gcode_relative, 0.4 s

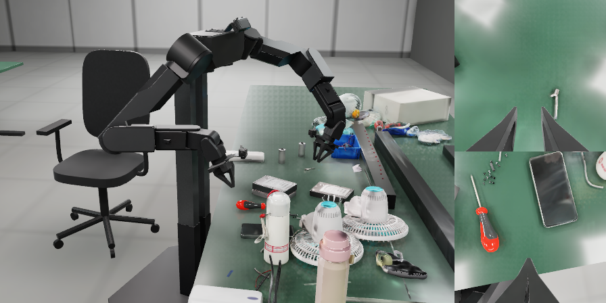R 284 -220 137, 45 8 -89, 17 -99 0, 0. L 424 330 68, -31 -39 -87, -78 62 1, 27. Base. Camera 975 -1624 828, -42 84 -34, 89 45 0

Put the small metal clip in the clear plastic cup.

T2 G91 G1 X-15.5 Y32.8 Z-7.2 A-0.9 B0.4 C-4.5 S28.3
